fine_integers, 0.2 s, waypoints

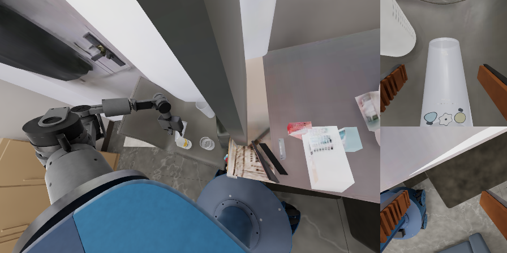R 489 -487 453, 12 0 -99, 0 -100 0, 68. L 269 535 89, -40 -3 -91, -36 92 13, 67. Base. Head 42 79. Camera 321 38 790, 4 52 -85, 52 -74 -43
48902,-48707,45304,-31346,-11,-1865,6800,26932,53492,8919,5385,-26728,-669,6706,0,0,0,7332,13719

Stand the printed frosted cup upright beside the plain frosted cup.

48921,-48688,45300,-31347,-2,-1872,6800,26216,53333,8993,5872,-26197,-164,6800,-34,0,-1,7321,13726
